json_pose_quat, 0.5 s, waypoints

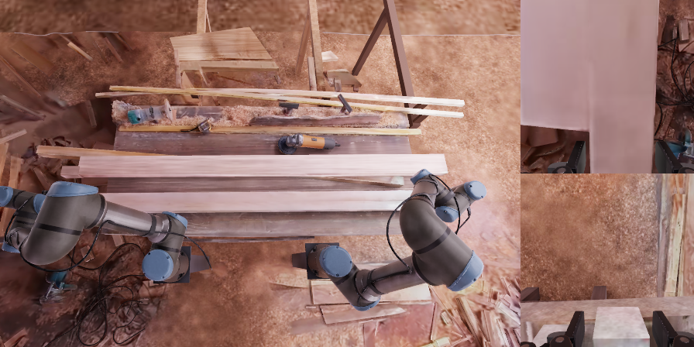R 248 -876 29, -1 0 -100, -100 1 1, 61. L 265 910 30, 0 0 -100, -100 1 0, 62. Camera 9 -29 1357, 30 -3 -95, -2 -100 2
{"right": {"position": [0.248, -0.876, 0.029], "rotation": [0.001, 0.703, -0.711, -0.004], "gripper": 0.061}, "left": {"position": [0.265, 0.910, 0.030], "rotation": [0.001, -0.703, 0.711, -0.001], "gripper": 0.062}}

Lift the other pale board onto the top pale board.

{"right": {"position": [0.248, -0.894, 0.090], "rotation": [-0.142, 0.699, -0.701, -0.035], "gripper": 0.070}, "left": {"position": [0.279, 0.902, 0.093], "rotation": [0.000, -0.702, 0.712, -0.001], "gripper": 0.070}}
